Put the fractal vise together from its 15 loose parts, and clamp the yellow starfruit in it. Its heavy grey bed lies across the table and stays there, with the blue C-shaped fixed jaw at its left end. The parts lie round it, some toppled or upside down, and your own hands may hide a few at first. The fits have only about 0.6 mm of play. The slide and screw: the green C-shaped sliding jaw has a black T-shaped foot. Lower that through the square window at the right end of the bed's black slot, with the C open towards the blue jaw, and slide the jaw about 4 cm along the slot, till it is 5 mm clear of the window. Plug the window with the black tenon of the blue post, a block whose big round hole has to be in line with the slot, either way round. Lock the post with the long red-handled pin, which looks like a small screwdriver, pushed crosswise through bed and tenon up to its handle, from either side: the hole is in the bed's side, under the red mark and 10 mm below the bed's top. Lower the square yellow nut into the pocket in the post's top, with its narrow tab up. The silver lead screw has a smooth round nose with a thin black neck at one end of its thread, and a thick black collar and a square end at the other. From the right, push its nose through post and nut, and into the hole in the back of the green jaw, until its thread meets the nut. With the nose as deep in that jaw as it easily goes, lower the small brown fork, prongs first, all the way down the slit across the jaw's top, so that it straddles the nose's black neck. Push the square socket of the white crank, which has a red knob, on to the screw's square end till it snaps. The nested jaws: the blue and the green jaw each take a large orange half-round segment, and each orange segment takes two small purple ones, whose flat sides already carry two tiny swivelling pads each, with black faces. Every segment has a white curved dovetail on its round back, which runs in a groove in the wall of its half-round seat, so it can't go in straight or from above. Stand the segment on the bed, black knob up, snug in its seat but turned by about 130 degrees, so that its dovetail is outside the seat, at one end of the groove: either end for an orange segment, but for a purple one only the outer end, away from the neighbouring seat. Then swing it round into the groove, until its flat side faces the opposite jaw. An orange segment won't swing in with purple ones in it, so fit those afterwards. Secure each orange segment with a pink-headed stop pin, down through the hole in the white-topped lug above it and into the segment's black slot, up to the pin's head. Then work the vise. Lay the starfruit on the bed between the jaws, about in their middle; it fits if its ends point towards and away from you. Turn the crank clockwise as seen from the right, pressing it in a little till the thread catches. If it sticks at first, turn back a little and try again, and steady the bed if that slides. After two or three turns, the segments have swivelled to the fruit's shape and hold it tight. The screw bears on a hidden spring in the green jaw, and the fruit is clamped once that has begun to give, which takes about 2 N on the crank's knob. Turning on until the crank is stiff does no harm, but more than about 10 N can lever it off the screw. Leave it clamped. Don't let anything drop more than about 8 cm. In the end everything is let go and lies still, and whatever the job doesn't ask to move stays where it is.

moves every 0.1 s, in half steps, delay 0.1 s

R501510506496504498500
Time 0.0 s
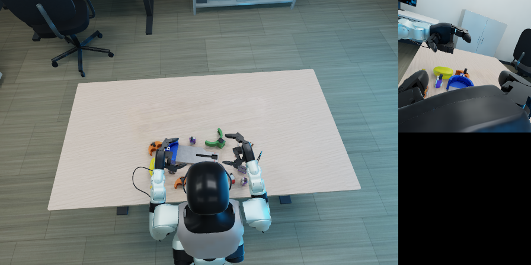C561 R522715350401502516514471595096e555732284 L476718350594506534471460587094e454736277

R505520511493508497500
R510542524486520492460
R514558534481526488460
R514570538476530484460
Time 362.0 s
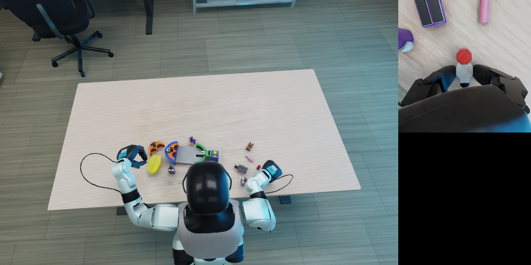C561 R571767340488598513565499576021e559731284 L434730345549587498504500600000e437725288

R507506496
R503500498
R503496501
R501496502
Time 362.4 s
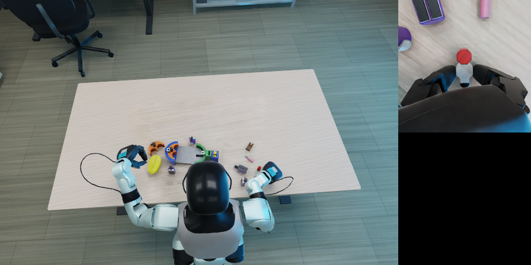C561 R571768339487598513567499574021e558731283 L434730345549587498504500600000e437725288

R501496502
R501496502
R501496502
R501496502
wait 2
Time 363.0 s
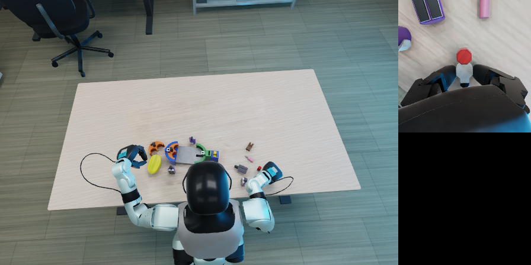C561 R571768339488598513567498574021e558731283 L434730345549587498504500600000e437725288

hold
hold
hold
R500504500
R501506502502498496490
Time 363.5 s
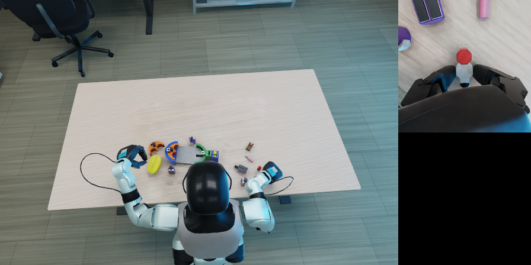C561 R571768340488598514567498574021e558731283 L434730345549587498504500600000e437725288

R503512501503498493490
R502518499504500495490
R502518499502500496490
R501518497
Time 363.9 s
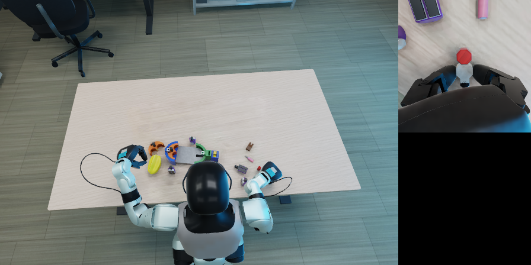C561 R572769340492598516565493575021e557732283 L434730345549587498504500600000e437725288

R501516497500500500490
R499514498
R499512498
R501508497499502503517
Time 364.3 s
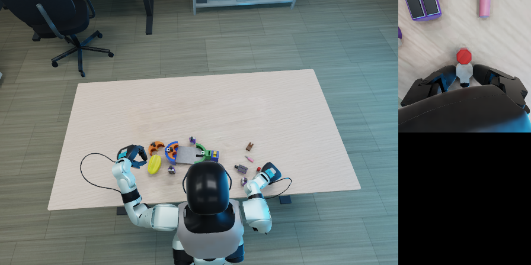C561 R572771340494598517564491576021e556732282 L434730345549587498504500600000e437725288

R498508497499502503517
R497508495498502504514
R498506497498502504508
R498506497498502504507
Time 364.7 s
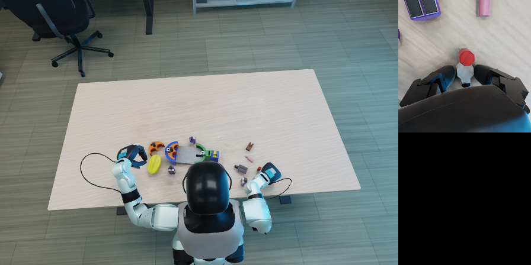C561 R572771340494598517565490576025e555732282 L434730345549587498504500600000e437725288

R498504497499502503506
R499502498499500503505
R499502498499500503505
hold
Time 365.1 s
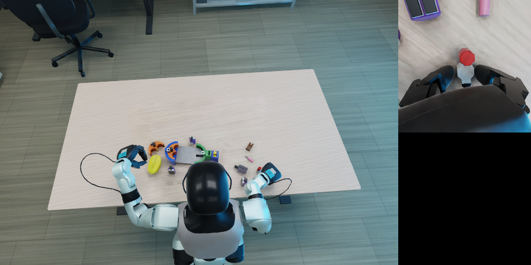C561 R572771340494598517565491575027e555732282 L434730345549587498504500600000e437725288

hold
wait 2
R499496498
R500490496
R501474494
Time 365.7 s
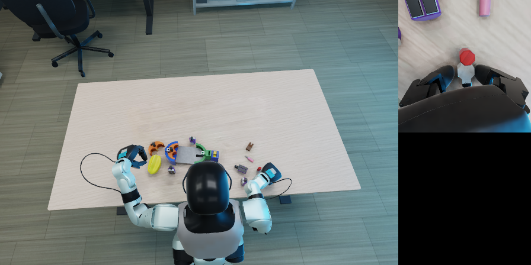C561 R572772340492598517565493576028e556732282 L434730345549587498504500600000e437725288

R505460497
R508456502505500492500
R505464504505500492500
R505478504503500493500
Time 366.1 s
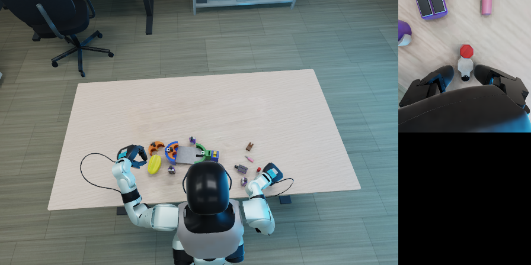C561 R572767338490598515566495575028e558731281 L434730345549587498504500600000e437725288

R506484506503500493500
R506490506504500495500
R504488507506500494500
R505488509506500494500
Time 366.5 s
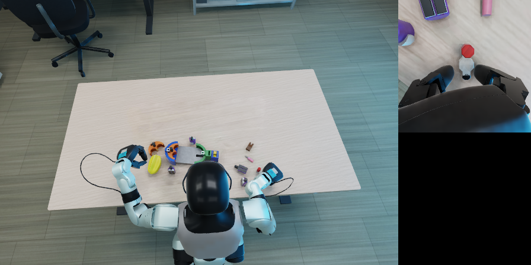C561 R572766338491598515565495575028e559731281 L434730345549587498504500600000e437725288

R506490506504500495500
R504492507
R503494505
R502496503
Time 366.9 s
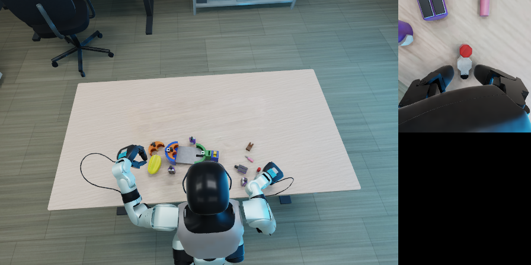C561 R572765339492598516565493575028e559731281 L434730345549587498504500600000e437725288

hold
hold
R497488499
R494476499500496500500
R480454494499490503500
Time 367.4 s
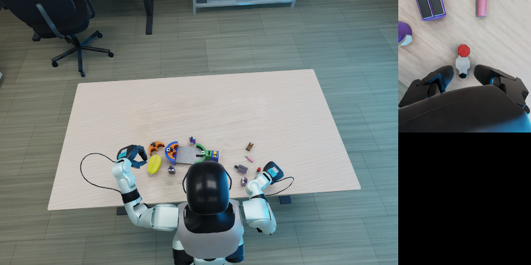C561 R572764339493598517565492575028e560730281 L434730345549587498504500600000e437725288

R466440491500482507500
R446440484500474512496
R432446481500466514500
R425460478499464517500e502498480
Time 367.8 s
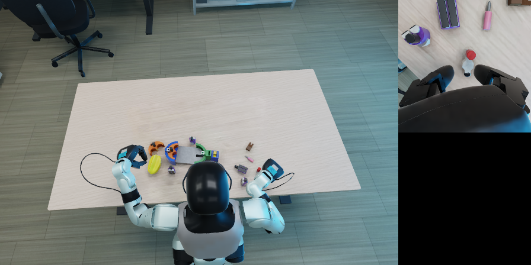C561 R567754338488598516556493582028e566728281 L434730345549587498504500600000e437725288

R425470478499462517500e488506477
R426482480498464515500
R432482485500462512500
R427494481500462514500
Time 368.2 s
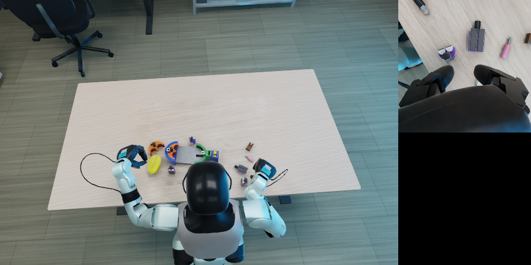C561 R555748334476596512537498593028e566727278 L434730345549587498504500600000e437725288

R426500480498460515500
R424508479497460518500
R424512479497460518500
R424520479495462519500
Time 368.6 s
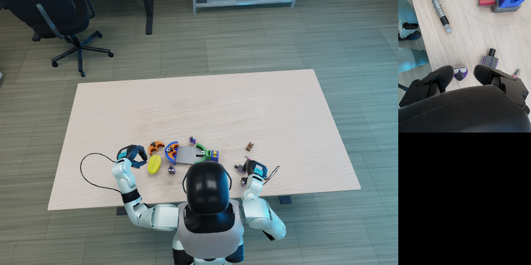C561 R544748332467594507516499599028e565727276 L434730345549587498504500600000e437725288

R424526479496462517500
R425538478496462517500
R430548478496464517500
R443542481495472515500
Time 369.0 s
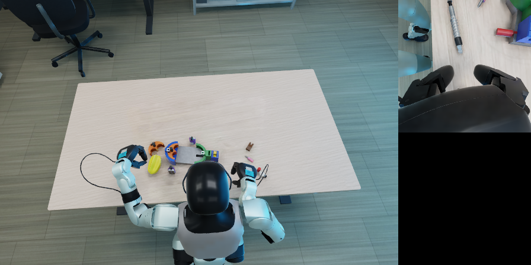C561 R533752330459591499495499600028e564728274 L434730345549587498504500600000e437725288

R457542484494480513500
R467540485495486510500
R473540486494488509500
R475534487495490508500
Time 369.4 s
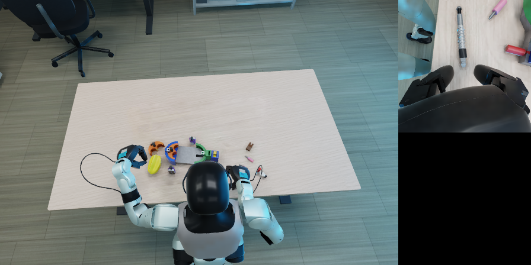C561 R527759328455589494484499599028e563728273 L434730345549587498504500600000e437725288

R478528488495492508500
R480520491495494508500
R483518492494496506500
R486518492496496505500
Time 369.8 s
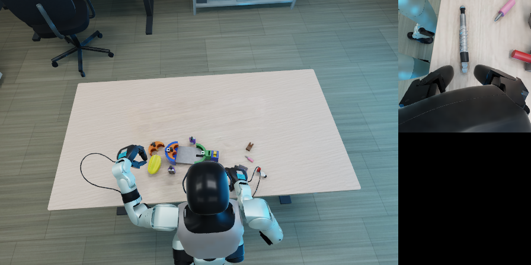C561 R525763328455589492480499598028e562728273 L434730345549587498504500600000e437725288

R488518491496496505500
R486520490495496508500
R488514491495498508500
R489510493496498505500
